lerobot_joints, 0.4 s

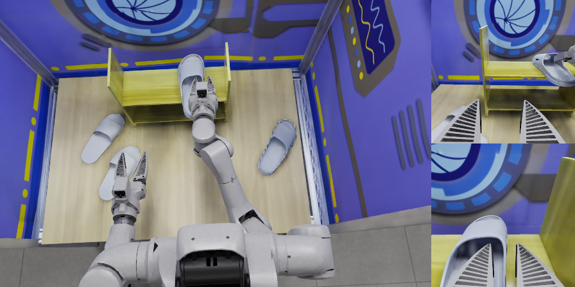R joints -48 17 -29 -115 4 -60 -36, 627 19 282, 87 1 -49, 1 -100 0, 37. L joints 129 -3 -9 -163 -6 17 -6, 333 264 308, 92 1 -38, 0 -100 -1, 67. Camera 27 -14 1398, 30 0 -95, -4 -100 -1
{"right_j1.pos": -48.4, "right_j2.pos": 16.6, "right_j3.pos": -28.9, "right_j4.pos": -115.3, "right_j5.pos": 3.8, "right_j6.pos": -59.9, "right_j7.pos": -35.9, "right_grip.pos": 31, "left_j1.pos": 128.5, "left_j2.pos": -3.0, "left_j3.pos": -9.1, "left_j4.pos": -163.1, "left_j5.pos": -5.8, "left_j6.pos": 17.1, "left_j7.pos": -5.8, "left_grip.pos": 56}

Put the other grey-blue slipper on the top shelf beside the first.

{"right_j1.pos": -56.8, "right_j2.pos": 11.5, "right_j3.pos": -35.5, "right_j4.pos": -132.8, "right_j5.pos": 8.5, "right_j6.pos": -66.6, "right_j7.pos": -43.9, "right_grip.pos": 33, "left_j1.pos": 126.9, "left_j2.pos": 1.7, "left_j3.pos": -9.6, "left_j4.pos": -167.1, "left_j5.pos": -5.2, "left_j6.pos": 26.7, "left_j7.pos": -8.7, "left_grip.pos": 33}
